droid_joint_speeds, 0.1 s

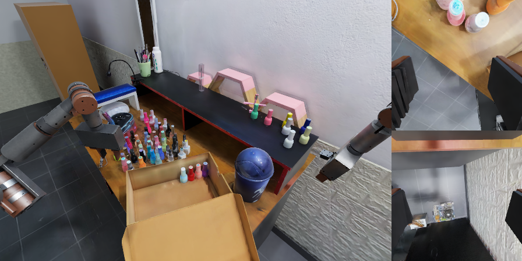R joints -62 43 98 -119 55 127 -8, 579 -459 167, 27 -1 -96, 60 -78 18, 72. L joints -139 -68 128 -95 -46 114 -45, 675 334 156, 9 -1 -100, -16 -99 0, 52. Torso joints 542. Base. Head 0 37. Camera 149 -1 676, 80 0 -61, 0 -100 0

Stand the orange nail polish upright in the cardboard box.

[0.00, 0.00, 0.00, 0.00, 0.00, 0.00, 0.00, 0.00, -0.32, -0.42, 0.27, 0.82, 0.27, -0.52, 0.43, 0.41, 0.000, 0.000, 0.000, 0.00, 0.00, 0.00]
